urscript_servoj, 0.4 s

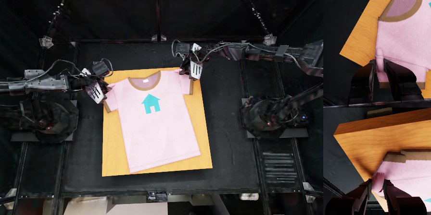R joints -36 1 32 30 29 -49, 202 -95 105, 8 55 -83, -99 13 -1, 14. L joints 22 -28 62 16 22 -23, 124 224 105, 31 -47 -83, -83 -56 1, 11. Camera -200 5 840, 30 -1 -95, -2 -100 1
servoj([-0.6248, 0.0224, 0.5671, 0.5232, 0.5015, -0.8573]) # right
rq_move(190) # right
servoj([0.3891, -0.4901, 1.0903, 0.2745, 0.3850, -0.4076]) # left
rq_move(203) # left

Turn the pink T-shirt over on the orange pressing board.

servoj([-0.6551, -0.0973, 0.6357, 0.7468, 0.5199, -1.0849]) # right
rq_move(255) # right
servoj([0.3200, -0.6613, 1.1129, 0.3462, 0.4290, -0.4703]) # left
rq_move(255) # left
